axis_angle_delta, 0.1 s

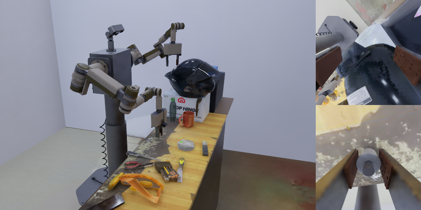R 369 -80 39, 1 -1 -100, -20 -98 1, 31. L 289 470 406, -1 0 -100, 69 72 -1, 84. Camera 935 -1682 872, -32 88 -34, 94 34 0

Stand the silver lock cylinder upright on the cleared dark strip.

right position: -1.9 1.6 0.1; rotation: 0.99 -0.02 -0.12 1.0; gripper: 0.0
left position: 0.0 0.0 0.0; rotation: -0.70 -0.22 0.68 0.1
